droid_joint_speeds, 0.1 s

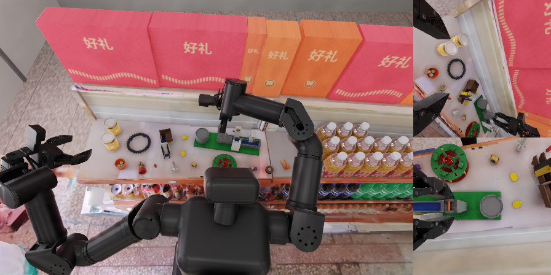R joints -120 -8 107 -80 -59 67 58, 488 10 123, 0 6 -100, 100 -8 0, 37. L joints 40 54 97 -118 23 64 -94, 266 550 276, 71 -39 -58, -49 -87 -1, 103. Camera -167 46 1088, 53 3 -85, 8 -100 1

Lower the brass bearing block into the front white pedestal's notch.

[-0.31, 0.03, 0.02, 0.06, 0.03, 0.00, 0.38, 0.64, 0.00, 0.00, 0.00, 0.00, 0.00, 0.00, 0.00, 0.00]
